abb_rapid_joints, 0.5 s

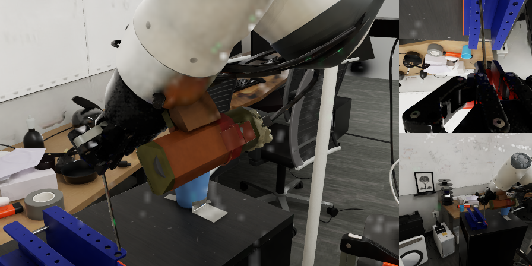R joints 40 -6 -18 -149 -88 152 114, 489 148 466, 63 -22 -75, 28 96 -5, 15. Camera 171 517 674, 43 -84 -34, -89 -46 0
MoveAbsJ [39.6,-5.8,-18.3,-148.8,-87.5,152.1,113.8], vmax, fine, tool0;
g_MoveTo 14.9;

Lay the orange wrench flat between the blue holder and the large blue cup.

MoveAbsJ [40.5,-8.4,-18.3,-150.6,-85.6,150.2,111.8], vmax, fine, tool0;
g_MoveTo 0.2;
